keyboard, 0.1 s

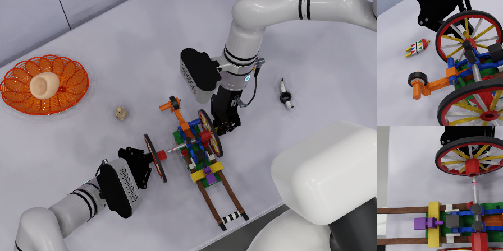R 62 1124 389, -13 93 -34, -40 26 88, 14. L -80 1160 337, 51 63 59, 36 47 -80, 2. Camera 1205, 0 94 33, 100 0 0

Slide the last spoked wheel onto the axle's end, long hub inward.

R> x5 L> a1 x2
